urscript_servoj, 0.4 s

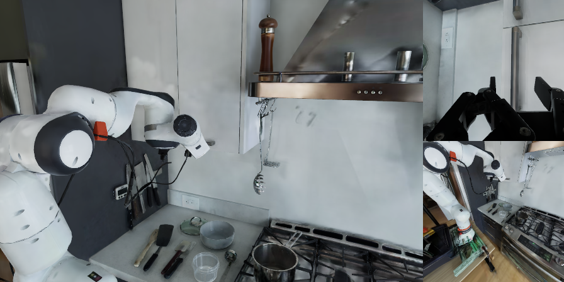R joints 7 -18 -1 -126 79 157 11, 638 95 554, 79 49 -37, 40 6 92, 56. Camera -279 -543 823, 84 49 -23, 51 -86 0
servoj([0.1256, -0.3079, -0.0211, -2.1923, 1.3712, 2.7321, 0.1849])
rq_move(94)

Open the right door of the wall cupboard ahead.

servoj([0.1393, -0.2803, -0.0094, -2.1581, 1.4335, 2.7885, 0.1586])
rq_move(95)
